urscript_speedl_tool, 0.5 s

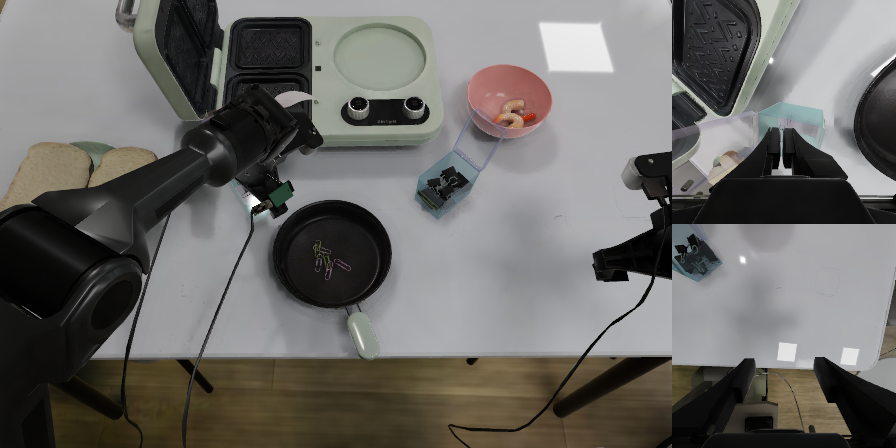R 346 539 236, 6 97 22, 99 -8 9, 70. L -127 623 407, -23 93 30, 53 38 -76, 2. Camera 680, 0 88 47, 100 0 0

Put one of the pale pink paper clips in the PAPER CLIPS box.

speedl(in_tool([0.000, 0.000, 0.000, 0.00, 0.00, 0.00]), a=5) # right
rq_move(42) # right
speedl(in_tool([0.002, 0.009, 0.010, 0.00, 0.00, 0.00]), a=5) # left
rq_move(254) # left
